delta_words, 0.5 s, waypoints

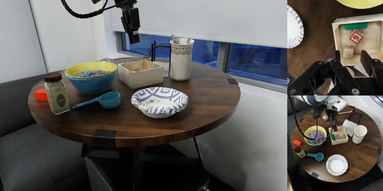R -34 97 671, 20 97 -15, -33 21 92, 40. Camera 258, -1 42 91, 100 3 0

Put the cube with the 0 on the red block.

R right 46 down 94 away 24 tipnear 10 ccw 6 tipright 4 open 4
